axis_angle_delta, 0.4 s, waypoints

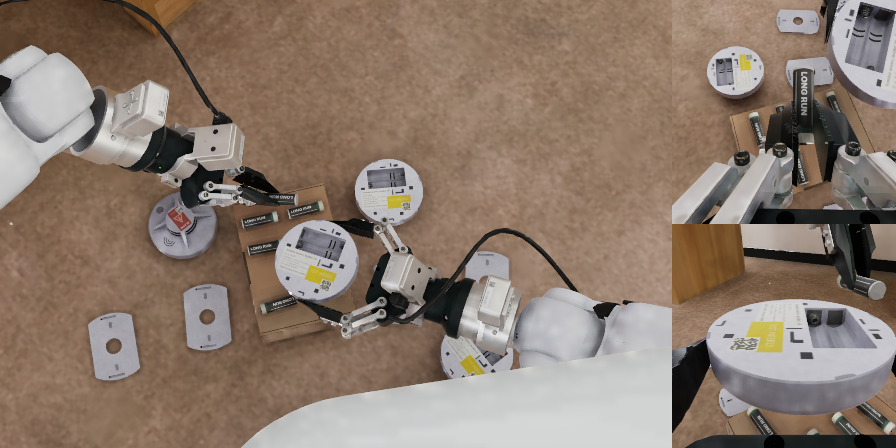R 365 24 215, 49 85 -17, 87 -50 1, 97. L 444 59 230, -21 -66 -72, -97 25 6, 13. Camera 102 37 1192, 30 -5 -95, -16 -99 0

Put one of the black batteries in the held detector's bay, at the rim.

right position: 0.0 -0.1 0.0; rotation: -0.78 -0.35 0.52 0.1; gripper: 5.6
left position: -2.2 -2.9 5.3; rotation: -0.64 0.09 -0.76 12.6; gripper: 0.0
